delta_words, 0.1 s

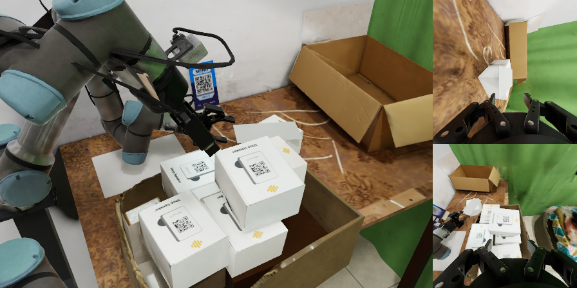R -24 418 558, 45 87 21, 44 -1 -90, 87. L 38 718 999, 94 31 14, 31 -95 5, 73. Camera 854, 0 61 79, 100 0 0

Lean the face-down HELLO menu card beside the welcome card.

L right 17 down 12 away 4 tipright 4 open 13
